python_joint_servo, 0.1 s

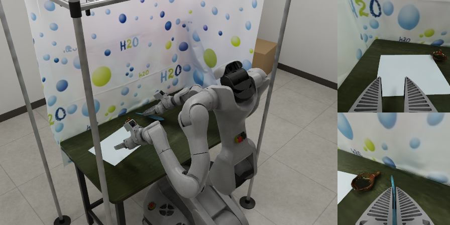R joints -60 -12 -24 -113 19 -61 -3, 625 20 39, 71 40 -58, 49 -87 -1, 6. L joints 109 17 -33 -160 -74 70 46, 391 352 106, 75 15 -64, 19 -98 0, 59. Camera -803 1018 1233, 63 -53 -56, -64 -77 0
right.servo_j([-1.046, -0.212, -0.424, -1.964, 0.330, -1.066, -0.048])
right.gripper.move(0.006)
left.servo_j([1.900, 0.289, -0.580, -2.795, -1.285, 1.216, 0.796])
left.gripper.move(0.059)

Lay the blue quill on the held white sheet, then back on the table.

right.servo_j([-1.050, -0.235, -0.424, -1.914, 0.325, -1.003, -0.025])
right.gripper.move(0.001)
left.servo_j([1.905, 0.293, -0.581, -2.793, -1.287, 1.211, 0.796])
left.gripper.move(0.060)
